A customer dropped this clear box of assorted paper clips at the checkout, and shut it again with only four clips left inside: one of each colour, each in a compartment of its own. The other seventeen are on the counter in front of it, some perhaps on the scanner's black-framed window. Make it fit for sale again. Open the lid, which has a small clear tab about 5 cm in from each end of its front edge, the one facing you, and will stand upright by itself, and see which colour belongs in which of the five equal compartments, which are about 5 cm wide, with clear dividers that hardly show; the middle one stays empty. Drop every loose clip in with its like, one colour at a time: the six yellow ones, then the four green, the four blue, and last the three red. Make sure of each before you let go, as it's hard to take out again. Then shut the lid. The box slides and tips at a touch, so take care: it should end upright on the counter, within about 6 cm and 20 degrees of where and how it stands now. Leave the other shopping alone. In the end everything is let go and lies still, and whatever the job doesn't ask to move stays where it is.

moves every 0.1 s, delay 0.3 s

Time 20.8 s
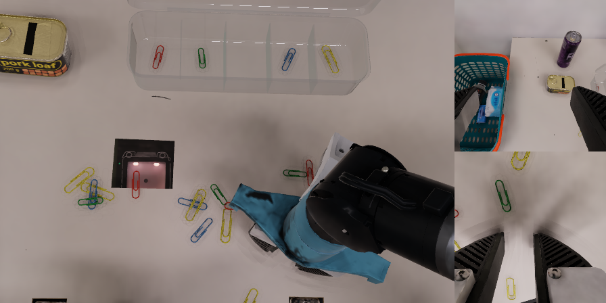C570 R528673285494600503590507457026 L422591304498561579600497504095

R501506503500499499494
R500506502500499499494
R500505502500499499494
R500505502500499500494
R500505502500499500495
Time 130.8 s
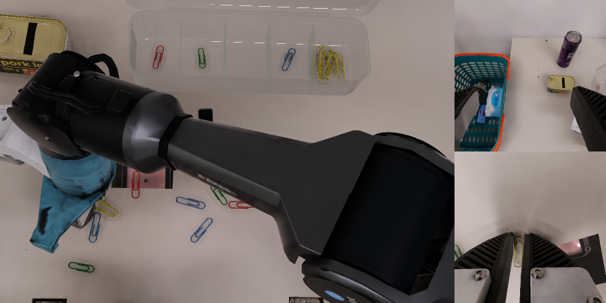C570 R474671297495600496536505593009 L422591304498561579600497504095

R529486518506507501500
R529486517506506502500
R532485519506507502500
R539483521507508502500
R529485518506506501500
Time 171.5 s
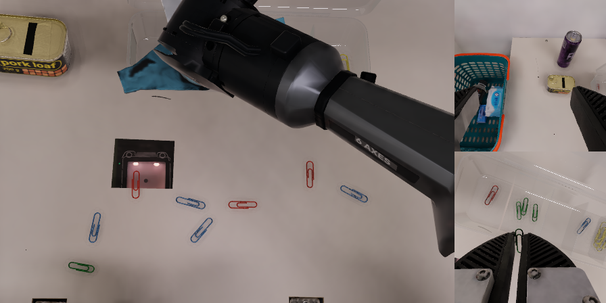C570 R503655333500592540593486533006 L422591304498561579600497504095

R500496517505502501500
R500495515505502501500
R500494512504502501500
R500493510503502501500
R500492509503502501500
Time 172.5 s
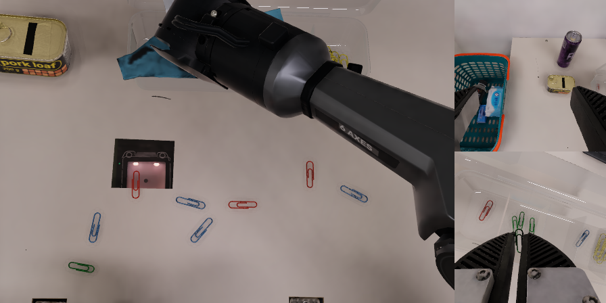C570 R502657338501590543594484530006 L422591304498561579600497504095

R499496502
R499497501
R499498500
R500498500
hold
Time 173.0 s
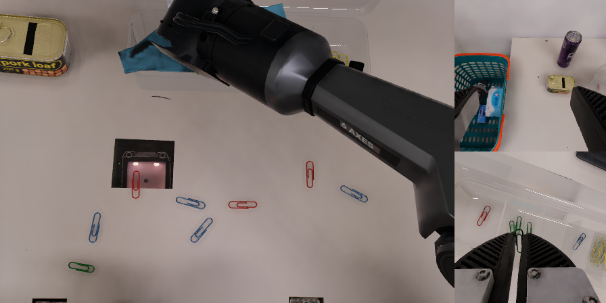C570 R503656340501589545594484529006 L422591304498561579600497504095

hold
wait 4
R500510501
R500520503
R500524503
R501526501
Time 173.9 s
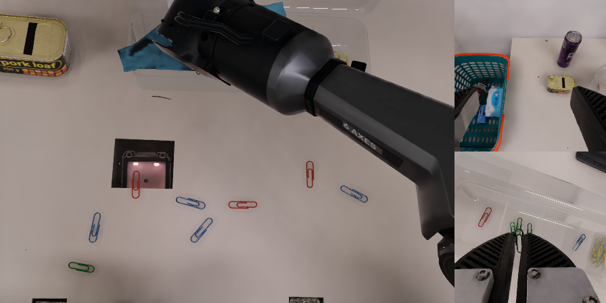C570 R502655340500589546594485529006 L422591304498561579600497504095

R502520499498501498514
R502514498498501499506
R503510498
R503509497
R503509497
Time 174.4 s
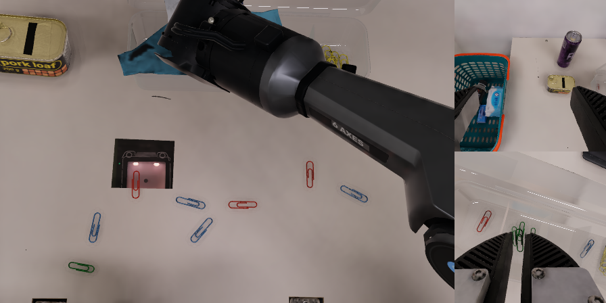C570 R501660342499588547595486529013 L422591304498561579600497504095

R502509497
R502507498
R501489493496496498500
R501469489494491498500
R500467476491485497506
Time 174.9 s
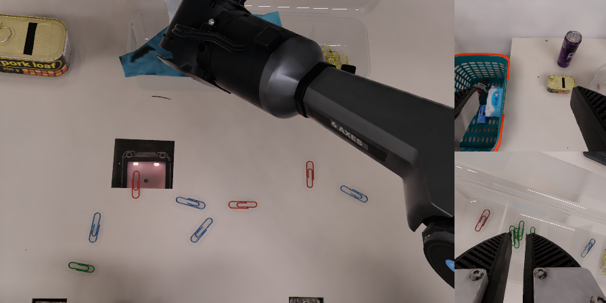C570 R502661341500589546595486529012 L422591304498561579600497504095

R499470465490482498506
R499482469492486499500
R494492466492486498506
R491499460491485498506
R491500462491486498500
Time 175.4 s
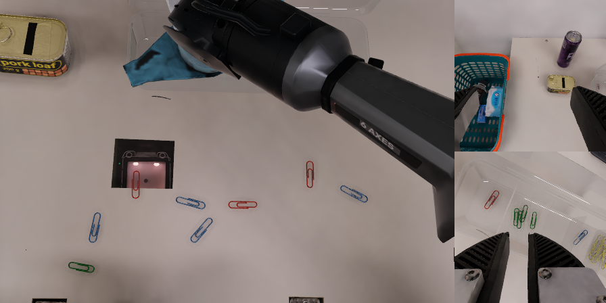C570 R503654336497592538590485541017 L422591304498561579600497504095

R483502464492487498500
R475504466492487498500
R468505466492486499500
R475504476494490499500
R475505476494490499500
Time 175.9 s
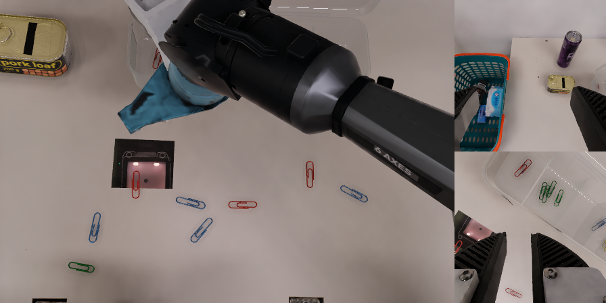C570 R499654322494596527580489559023 L422591304498561579600497504095

R472505474494490499500
R467507470493488499500
R475504476494490499500
R475505475494490499500
R472505473493489499500
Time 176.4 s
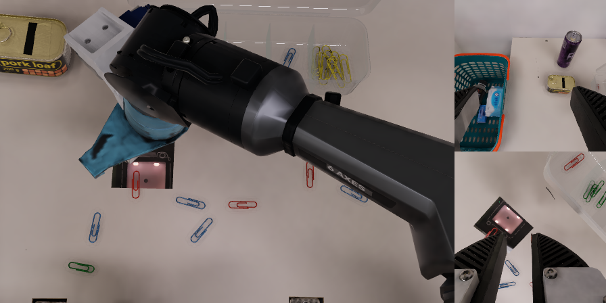C570 R489657312492598518571492570023 L422591304498561579600497504095

R468507470493488499500
R475504475494490499500
R480504470494490499500
R483504465493489498500
R483505462493489498500
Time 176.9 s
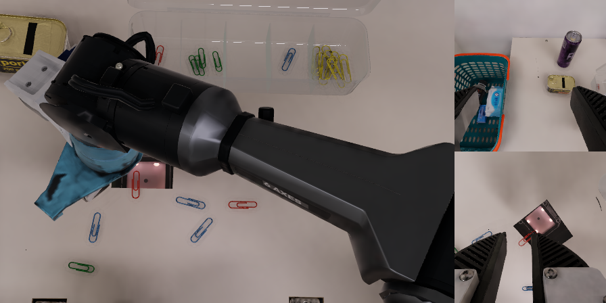C570 R478661303492599510560497580023 L422591304498561579600497504095

R486503468494491499500
R491501471495493499500
R496500474495494499500
R498500475495494499500
R499500477496494499500
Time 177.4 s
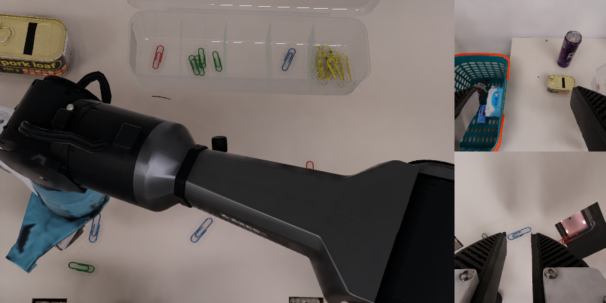C570 R472664291494600502550501586023 L422591304498561579600497504095

R501501478496495498500
R502500481497496498500
R502499483497496498500
R502499484497496498500
R502500484497496499500
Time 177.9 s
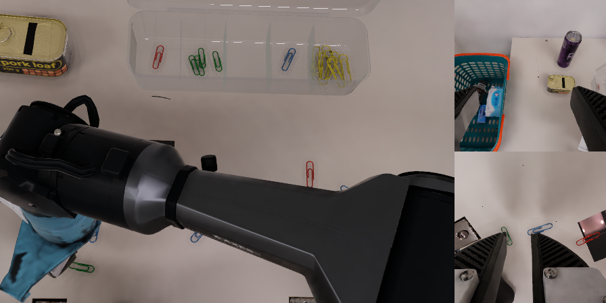C570 R471664285494600499546504589023 L422591304498561579600497504095

R502500484497497499500
R502499487497497499500
R501497490498498499500
R501497492
R500496493
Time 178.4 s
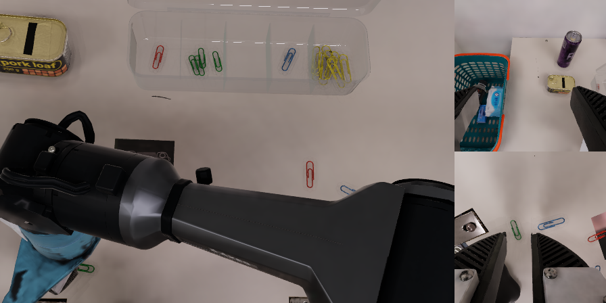C570 R471665281496600497544505590023 L422591304498561579600497504095

R501497494
R501497494
R500497495
R500497496
R499497498
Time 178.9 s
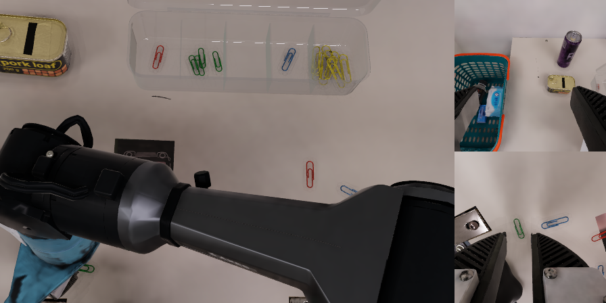C570 R471665280496600497543505590023 L422591304498561579600497504095

R499497500
R499497501
R498497501
R499498501
hold
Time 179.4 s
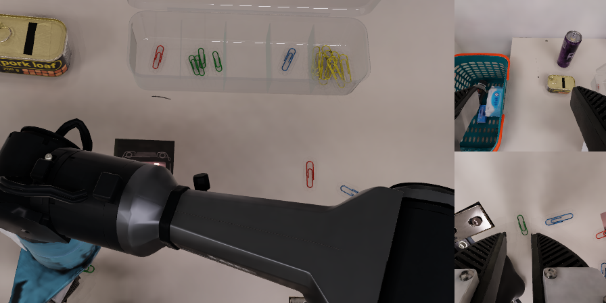C570 R472665279497600495542506590023 L422591304498561579600497504095

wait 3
R499508500500499500500
R498515500500498500500
R498521500500497500500
R499525500
R500524499
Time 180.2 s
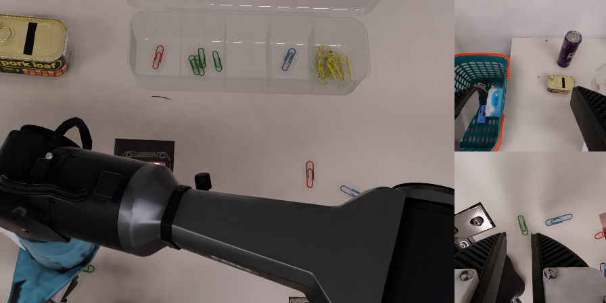C570 R472665279496600496542506591023 L422591304498561579600497504095

R501521499
R501519499
R501518499
R502518499
R502519499
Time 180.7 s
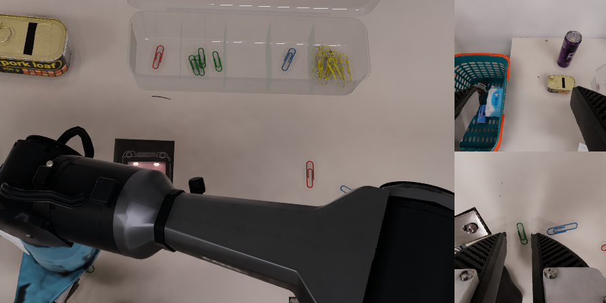C570 R471670279496600496540506592023 L422591304498561579600497504095

R502519499
R502516499
R502513499
R502510499499499499495
R502510499499499499495
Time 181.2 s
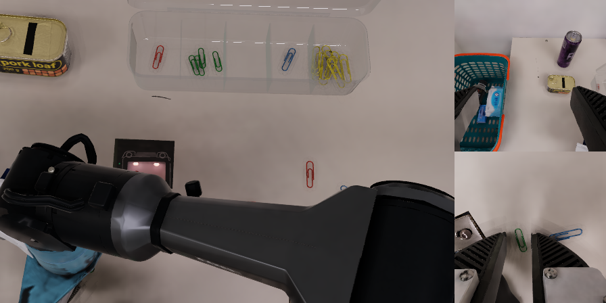C570 R471673279496600496539506592023 L422591304498561579600497504095

R502511499499499499494
R502510499499500499494
R502510499499500498494
R502510499499500498494
R502509498499500498495
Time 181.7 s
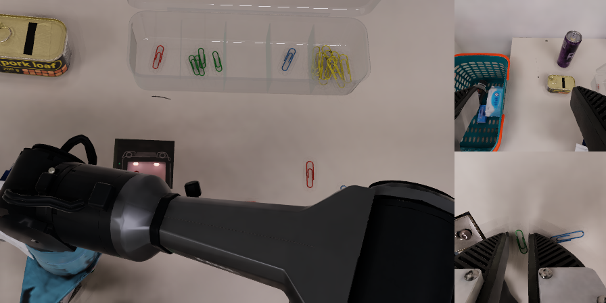C570 R471674279495600495538506592017 L422591304498561579600497504095

R502509498499500498495
R502509497499500498495
R502509497499500498495
R502509497499500498495
R502509497499500498495
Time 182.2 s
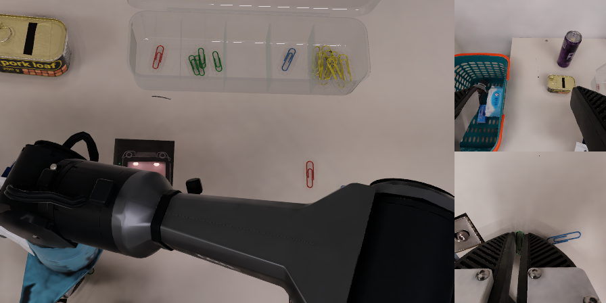C570 R471674279495600495539506592006 L422591304498561579600497504095

R502509497499500498507
R502509497
R502509497
R502509497
R502509497
R502509497
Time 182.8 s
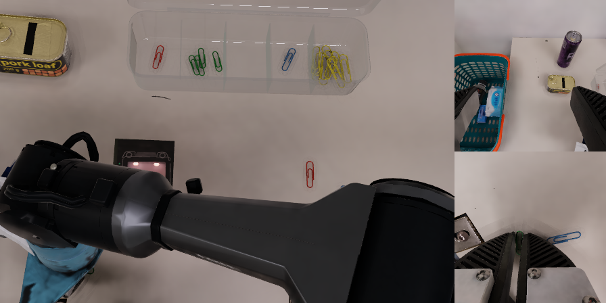C570 R471674279495600495539506592006 L422591304498561579600497504095

R502509497
R502509497
R502509497
R502497497
R503486498
R510475507502504499500
R517465518504508500500
R522465529507512502500
R528471537509514502500
R531480539509515501500
R531483539509515501500
R527482539509515503500
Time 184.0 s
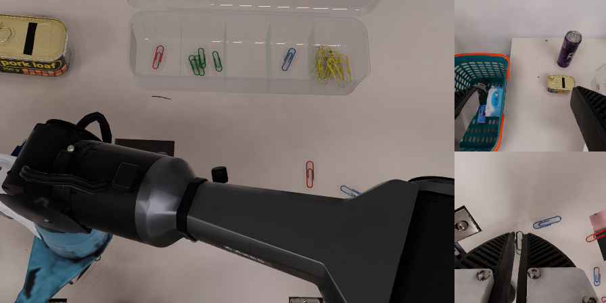C570 R475666283494600499545504589006 L422591304498561579600497504095

R525481539510514503500
R526480540510514503500
R527480540510514503500
R526480539510514503500
R527480539510514503500
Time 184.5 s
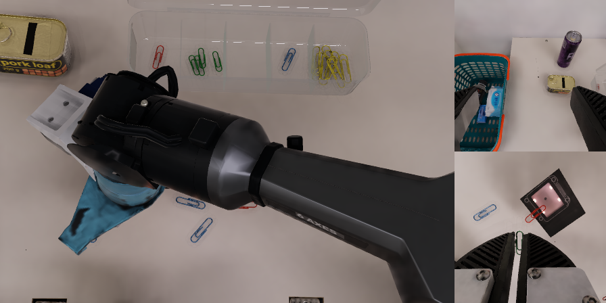C570 R486662298494599509561496579006 L422591304498561579600497504095

R527480539511515503500
R527481539510514503500
R524482541511516504500
R522482544512517504500
R516484537510514503500
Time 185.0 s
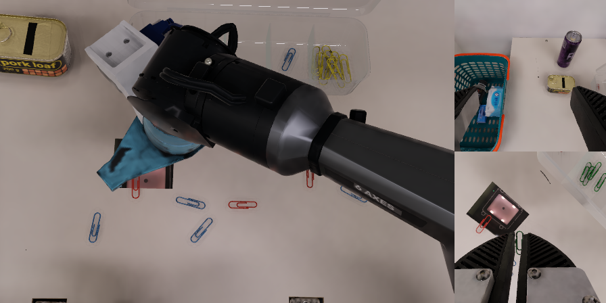C570 R496657312494598521575490565006 L422591304498561579600497504095

R510486536511514503500
R504488535511514503500
R501489534510514503500
R500494530509511503500
R501496526507508502500
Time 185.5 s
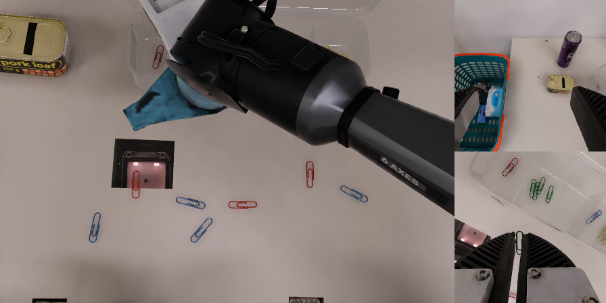C570 R502654326496594533587486548006 L422591304498561579600497504095

R500497522506507502500
R500496520505506501500
R500495518505505502500
R500494517505504502500
R500494517505504501500
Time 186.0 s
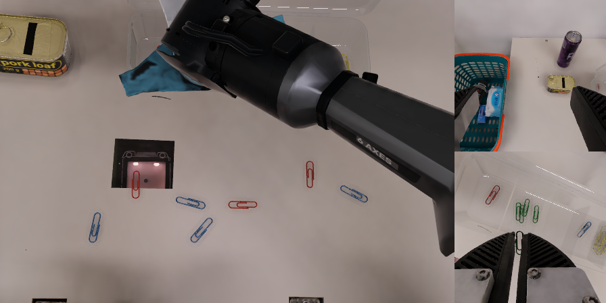C570 R502655333499592539592485537006 L422591304498561579600497504095

R500494516505504501500
R500494514505503501500
R500492511504502501500
R500492509503502501500
R501492508503502501500
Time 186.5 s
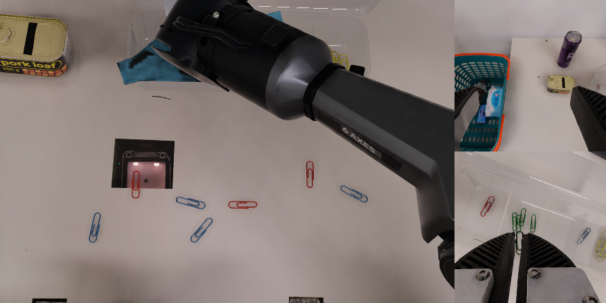C570 R502657337501591542594485532006 L422591304498561579600497504095

R501491508503502501500
R501491508503501501500
R501492507
R501495504
R500496502
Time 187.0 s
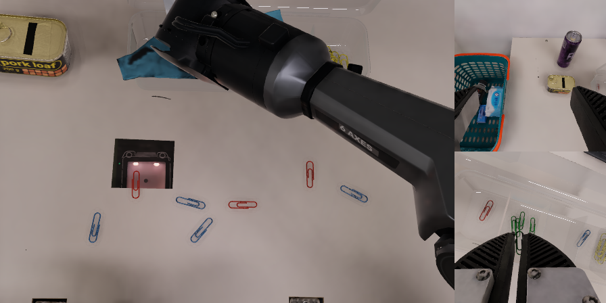C570 R502657338501590543594485530006 L422591304498561579600497504095

R499497501
R499498500
hold
hold
hold
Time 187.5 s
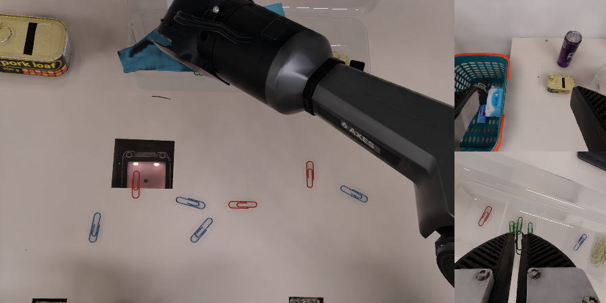C570 R502656340500589545594485530006 L422591304498561579600497504095

R500508501
R500518503
R500522502
R502525500
R503520498498501498514
R504515498498501498506
R504511498
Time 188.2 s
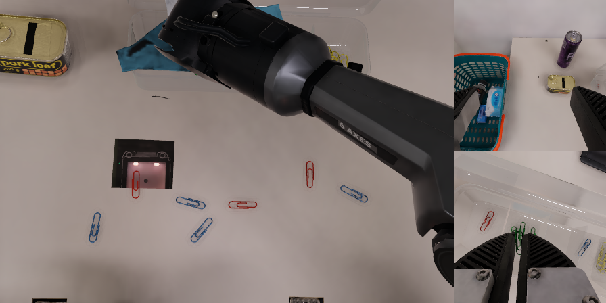C570 R501658341499589547595486529006 L422591304498561579600497504095

R503510498
R503510498
R503510498
R503508498
R502489494497502500500
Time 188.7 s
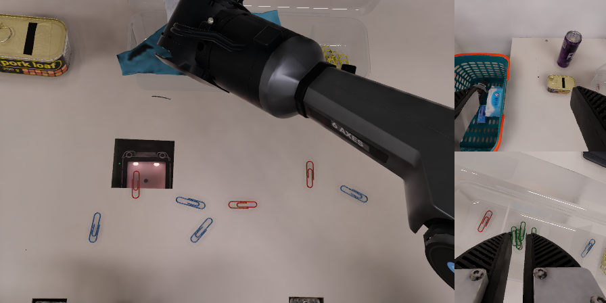C570 R501660342499589546595486529012 L422591304498561579600497504095

R501471491495504502500
R500468477492507503510
R500471465490509505510
R500480461490508505506
R492490458490508505507
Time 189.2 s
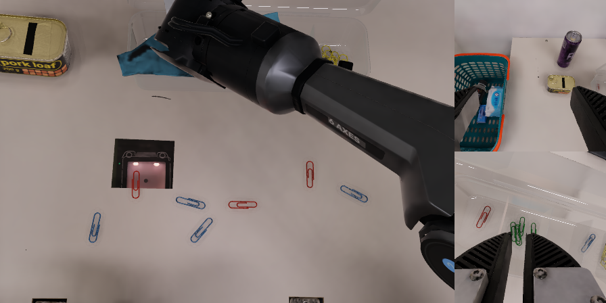C570 R502659340501590543595486526014 L422591304498561579600497504095

R487496456490508505507
R486501455490509505500
R482504456490509505500
R478506458490508504500
R476507461491508504500
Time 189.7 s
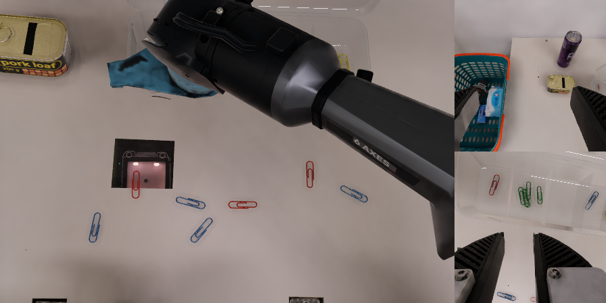C570 R501654326501595531598494516028 L422591304498561579600497504095

R474509461490508504500
R472509462490508504500
R472508463490508504500
R472508462491508503500
R473508462491508503500
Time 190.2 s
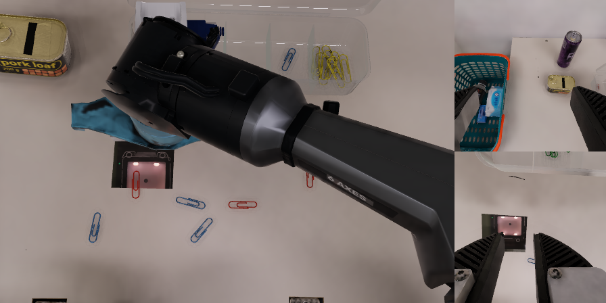C570 R492657311498598521600501506028 L422591304498561579600497504095

R474507464491507503500
R481504473493505503500
R484503477494504502500
R486502479494504502500
R485502481495503502500
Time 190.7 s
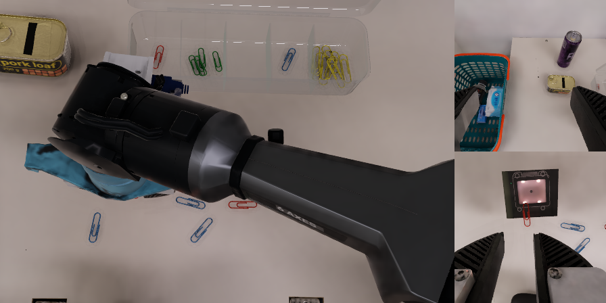C570 R482662298496599510600505495028 L422591304498561579600497504095

R487502482495503502500
R488501484496502502500
R490500486496502502500
R490499487497502502500
R490499488497502502500
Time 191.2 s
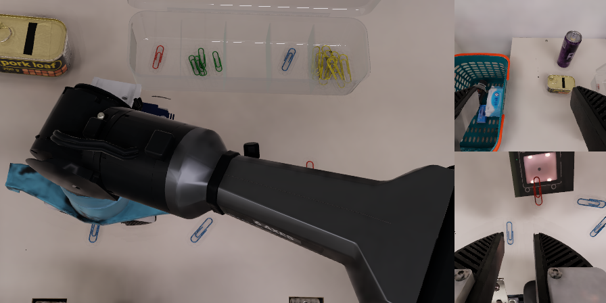C570 R478664292495600505599506490028 L422591304498561579600497504095

R489499488497501502500
R489499489497501502500
R491498492
R493497494
R494496495
